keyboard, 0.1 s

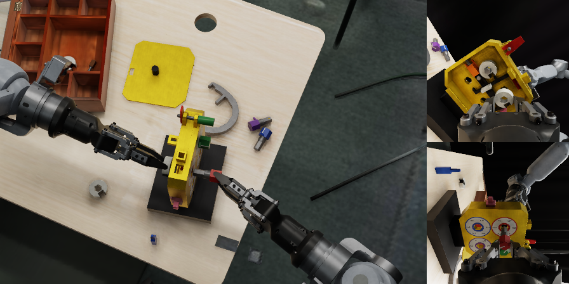R 9 880 304, -76 1 65, -2 -100 -1, 19. L -86 876 329, 90 22 -37, 0 -85 -53, 34. Camera 1015, 0 92 39, 100 0 0

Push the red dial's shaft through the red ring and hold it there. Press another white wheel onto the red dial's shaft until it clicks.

R> a2 x19 L> x34
